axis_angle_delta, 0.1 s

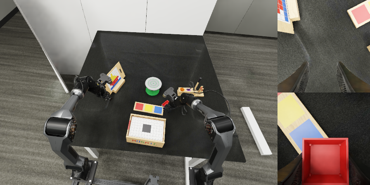R 409 -150 70, 28 32 -90, 72 -70 -2, 58. L 387 244 190, 29 -28 -91, -59 -80 6, 39. Camera -137 33 999, 57 2 -82, 6 -100 2

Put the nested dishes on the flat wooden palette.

right position: 0.8 7.2 0.2; rotation: -0.03 -0.02 1.00 19.5; gripper: 1.8
left position: -6.9 -0.6 0.1; rotation: 0.99 0.12 -0.11 6.1; gripper: 4.0
